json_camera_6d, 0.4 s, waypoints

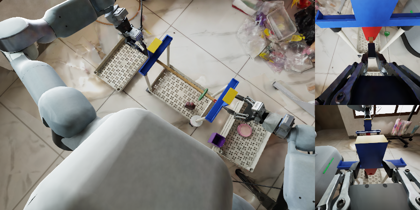R 309 -17 788, -73 -46 52, 59 -80 13, 64. L -62 -268 913, 55 53 65, -60 79 -13, 20. Camera 1181, 0 -16 -99
{"right": {"position": [0.309, -0.017, 0.788], "rotation": [-0.353, -0.396, -0.847, 0.591, -0.797, 0.126], "gripper": 0.064}, "left": {"position": [-0.062, -0.268, 0.913], "rotation": [0.577, 0.317, -0.752, -0.603, 0.787, -0.130], "gripper": 0.020}}

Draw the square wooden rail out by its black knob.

{"right": {"position": [0.310, -0.016, 0.790], "rotation": [-0.355, -0.402, -0.844, 0.592, -0.795, 0.130], "gripper": 0.028}, "left": {"position": [-0.107, -0.305, 0.918], "rotation": [0.605, 0.335, -0.722, -0.593, 0.795, -0.128], "gripper": 0.013}}
